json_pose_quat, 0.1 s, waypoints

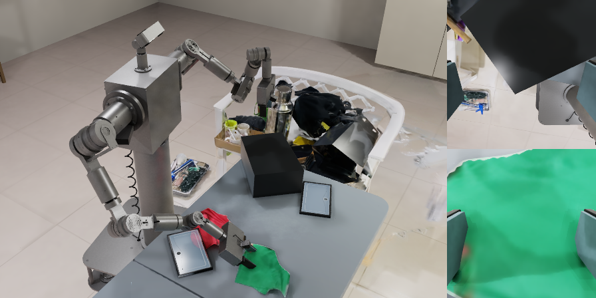R 539 -237 23, 71 20 -68, 27 -96 0, 73. L 395 407 312, 3 0 -100, 0 -100 0, 82. Camera 878 -1468 1406, -29 77 -56, 94 35 0
{"right": {"position": [0.539, -0.237, 0.023], "rotation": [0.054, -0.908, -0.124, -0.398], "gripper": 0.073}, "left": {"position": [0.395, 0.407, 0.312], "rotation": [0.002, -1.000, 0.000, -0.016], "gripper": 0.082}}

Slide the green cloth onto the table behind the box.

{"right": {"position": [0.540, -0.234, 0.023], "rotation": [0.054, -0.907, -0.128, -0.396]}, "left": {"position": [0.394, 0.408, 0.312], "rotation": [0.003, -1.000, 0.000, -0.016]}}
